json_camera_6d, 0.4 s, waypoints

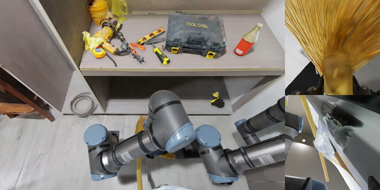R 407 436 800, -85 25 -47, 35 93 -14, 88. L -9 423 1115, -63 36 68, 52 86 3, 45. Camera 622, -1 -50 -87
{"right": {"position": [0.407, 0.436, 0.800], "rotation": [-0.400, 0.281, 0.873, 0.347, 0.927, -0.139], "gripper": 0.088}, "left": {"position": [-0.009, 0.423, 1.115], "rotation": [0.574, -0.370, 0.730, 0.517, 0.855, 0.027], "gripper": 0.045}}

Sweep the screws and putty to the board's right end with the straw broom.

{"right": {"position": [0.407, 0.436, 0.800], "rotation": [-0.402, 0.282, 0.871, 0.348, 0.927, -0.139], "gripper": 0.088}, "left": {"position": [-0.009, 0.423, 1.137], "rotation": [0.574, -0.380, 0.726, 0.518, 0.855, 0.038], "gripper": 0.005}}
